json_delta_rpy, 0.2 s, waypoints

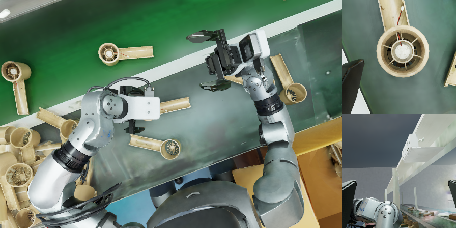R 292 -86 299, 10 74 66, 100 -7 -7, 80. L 249 58 96, -20 -34 -92, -93 35 8, 80. Camera 222 -10 699, -1 0 -100, -33 -94 0

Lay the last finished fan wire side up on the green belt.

{"right": {"position": {"x": -0.8, "y": -0.4, "z": -0.9}, "rotation": {"roll": -0.5, "pitch": 0.1, "yaw": 0.4}, "grip": 0.98}, "left": {"position": {"x": 9.3, "y": -1.1, "z": 1.8}, "rotation": {"roll": -0.1, "pitch": -0.1, "yaw": 1.5}, "grip": 0.98}}
